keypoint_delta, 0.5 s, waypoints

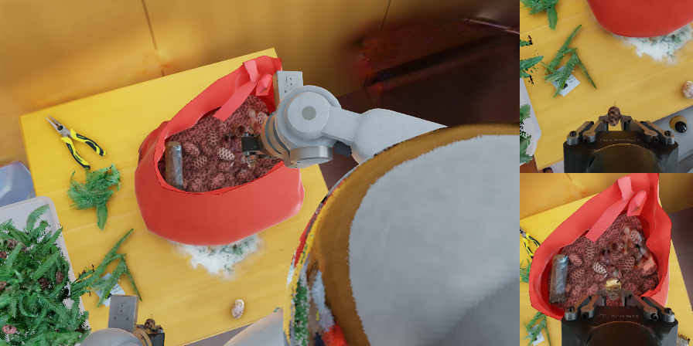R -12 1061 460, -26 94 23, 96 24 11, 23. L -207 1212 174, 2 95 31, 100 0 -6, 19. Camera 1289, 0 93 37, 100 0 0

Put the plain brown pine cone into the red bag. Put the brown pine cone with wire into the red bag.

R489552517516503503492497500 L513466533490498504515499501
